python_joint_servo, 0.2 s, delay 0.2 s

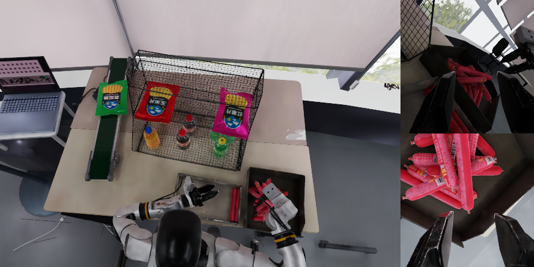R joints 57 -89 -69 -33 15 70 67, 171 -358 150, 22 -24 -94, 58 -74 33, 37. L joints -35 39 -63 -32 -84 -5 11, 219 -96 154, 41 -91 4, -67 -28 69, 39. Camera -10 -43 1113, 44 1 -90, 5 -100 1
right.servo_j([1.003, -1.549, -1.203, -0.576, 0.266, 1.213, 1.175])
right.gripper.move(0.037)
left.servo_j([-0.611, 0.685, -1.099, -0.555, -1.470, -0.096, 0.192])
left.gripper.move(0.039)

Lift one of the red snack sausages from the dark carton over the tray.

right.gripper.move(0.036)
left.servo_j([-0.742, 0.711, -1.345, -0.536, -1.634, -0.263, 0.353])
left.gripper.move(0.038)
